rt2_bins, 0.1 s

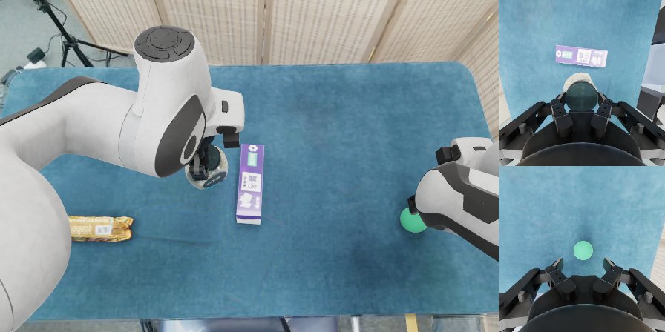R 436 -383 126, 0 0 -100, 7 -100 0, 85. L 497 118 213, 0 0 -100, -99 -10 0, 64. Camera 220 5 843, 38 3 -92, 5 -100 -1

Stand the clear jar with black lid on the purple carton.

0 128 128 128 128 128 128 1 128 127 129 128 128 128 183
